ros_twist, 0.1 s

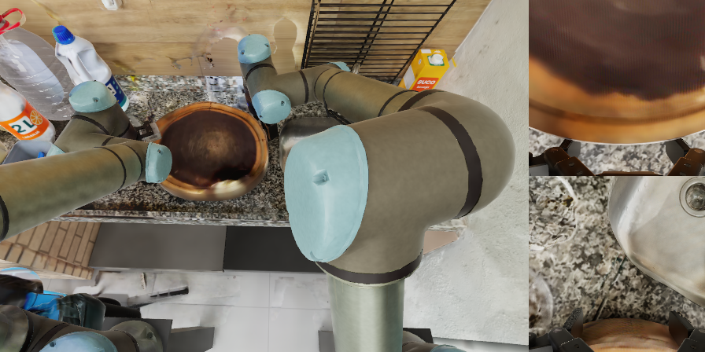R 630 21 25, 4 -6 -100, -87 -49 0, 87. L 469 363 23, -1 1 -100, -86 -51 0, 87. Camera 87 -6 745, 46 2 -89, 3 -100 -1

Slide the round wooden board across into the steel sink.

right_twist: {linear: {x: -0.032, y: -0.047, z: -0.003}, angular: {x: 0.02, y: -0.01, z: -0.20}}
right_gripper: {position: 0.087}
left_twist: {linear: {x: 0.043, y: -0.015, z: 0.001}, angular: {x: -0.02, y: -0.02, z: -0.26}}
left_gripper: {position: 0.088}
